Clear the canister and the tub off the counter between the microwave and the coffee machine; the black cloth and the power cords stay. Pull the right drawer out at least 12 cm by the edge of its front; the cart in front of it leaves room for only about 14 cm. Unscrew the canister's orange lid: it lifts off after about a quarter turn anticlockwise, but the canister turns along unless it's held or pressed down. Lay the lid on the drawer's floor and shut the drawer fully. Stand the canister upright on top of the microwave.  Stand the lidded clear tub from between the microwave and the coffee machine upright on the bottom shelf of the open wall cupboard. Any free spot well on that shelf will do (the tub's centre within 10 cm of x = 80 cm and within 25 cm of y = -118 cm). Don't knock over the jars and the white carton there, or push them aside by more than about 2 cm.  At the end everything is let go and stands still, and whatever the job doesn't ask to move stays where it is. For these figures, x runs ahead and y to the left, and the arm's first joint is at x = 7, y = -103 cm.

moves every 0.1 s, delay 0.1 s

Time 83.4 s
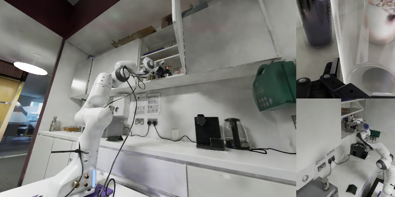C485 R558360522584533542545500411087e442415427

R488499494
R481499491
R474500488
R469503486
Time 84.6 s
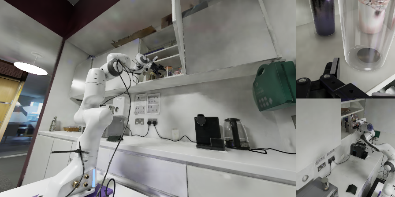C485 R539353513586531541543500410087e430410411

R478511490
R481512492
R483511493
R483510493
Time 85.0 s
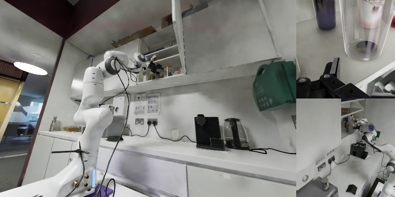C485 R535353510585531541544500410087e428409407

R483509492
R483509492
R485509493
R488510495
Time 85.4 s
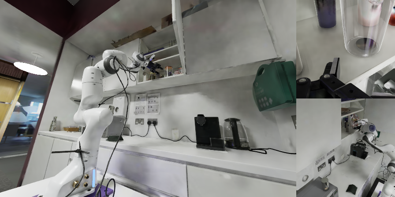C485 R532353509585531542544500410087e426409405

R490511496
R492511497
R493511498
R493510498
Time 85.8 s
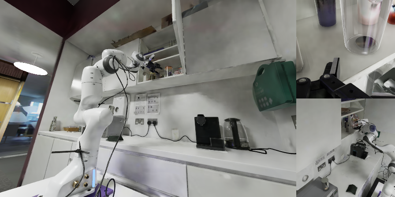C485 R531353509585532542544500410087e426409404

R493509498
R494508498
R496507498
R499505498
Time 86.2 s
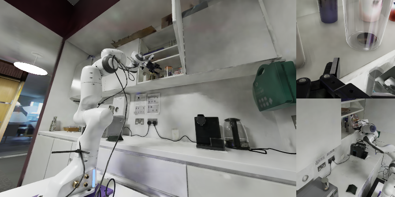C485 R529355508585532542545500411087e425409402

R501503499
R502501501
R502499502
R502497503
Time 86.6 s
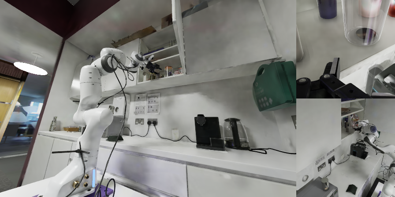C485 R529356507584533542545500411087e424409401

R501497503
R502497502
R502497502
R502497502
R502497502
R502497502
R502498502
R501498502
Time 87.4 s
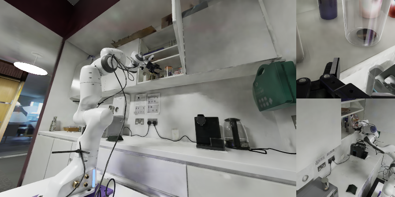C485 R529356508584533543545500411087e425409401

R501498501
R501498501
hold
hold
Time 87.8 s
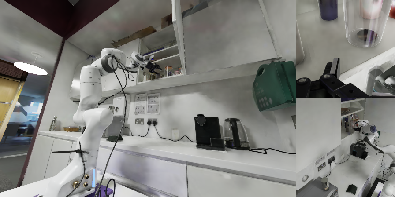C485 R530355508585532543545500411087e425409401

hold
hold
hold
hold
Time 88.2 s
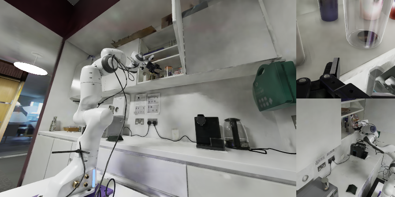C485 R530355508585532543545500411087e425409401

hold
hold
hold
hold
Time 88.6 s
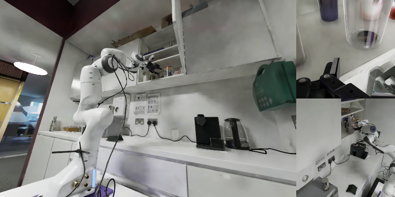C485 R530355508585532543545500411087e425409401

hold
hold
hold
hold
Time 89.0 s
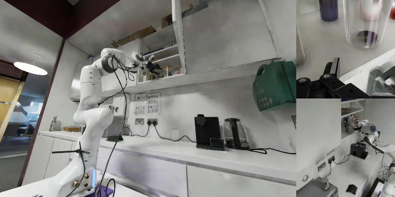C485 R530355508585532543545500411087e425409401

hold
hold
hold
hold
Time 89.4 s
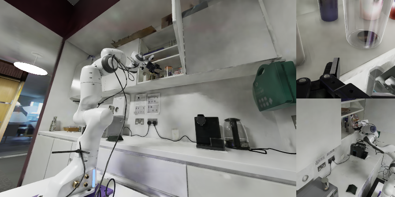C485 R530355508585532543545500411087e425409401

done
